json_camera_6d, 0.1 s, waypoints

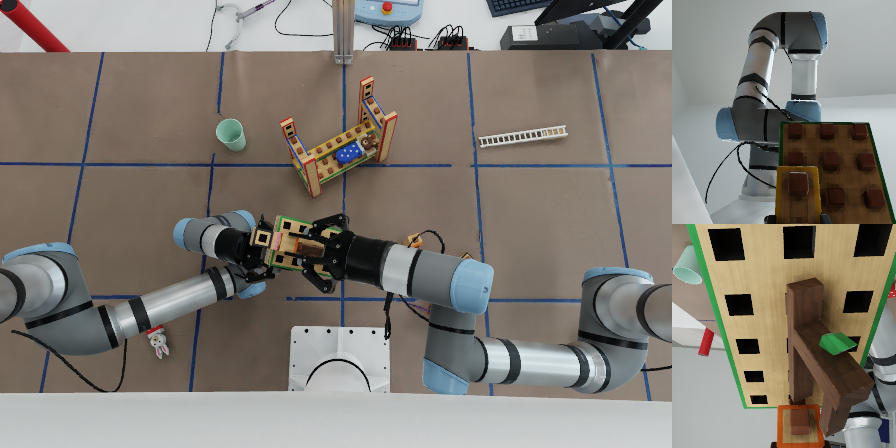R -73 37 689, -90 -16 41, -21 97 -8, 31. L -95 71 787, 85 15 -50, 21 -97 7, 32. Camera 1103, -2 -24 -97
{"right": {"position": [-0.073, 0.037, 0.689], "rotation": [0.387, 0.162, 0.908, -0.213, 0.974, -0.083], "gripper": 0.031}, "left": {"position": [-0.095, 0.071, 0.787], "rotation": [0.476, 0.168, 0.863, 0.215, -0.974, 0.071], "gripper": 0.032}}

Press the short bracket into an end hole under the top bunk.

{"right": {"position": [-0.073, 0.037, 0.691], "rotation": [0.386, 0.162, 0.908, -0.205, 0.975, -0.086], "gripper": 0.000}, "left": {"position": [-0.095, 0.071, 0.787], "rotation": [0.480, 0.166, 0.861, 0.213, -0.975, 0.069], "gripper": 0.000}}
